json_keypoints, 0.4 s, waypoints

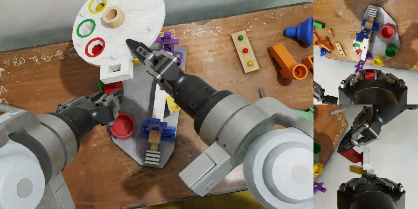R 529 43 321, 68 63 -37, 18 35 92, 8. L 475 80 239, 54 -30 -79, 0 93 -36, 25. Camera 308 -7 864, 23 2 -97, 0 -100 -2
{"right": {"points": [447.9, -33.0, 366.3, 526.7, 38.0, 308.4, 531.8, 47.8, 334.2]}, "left": {"points": [410.3, 116.7, 333.3, 475.0, 101.4, 231.0, 475.0, 59.6, 247.1]}}

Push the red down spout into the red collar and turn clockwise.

{"right": {"points": [447.9, -33.0, 366.0, 527.4, 39.2, 311.7, 531.1, 46.3, 330.1]}, "left": {"points": [412.5, 118.7, 338.3, 477.5, 91.8, 240.6, 477.6, 73.2, 247.8]}}
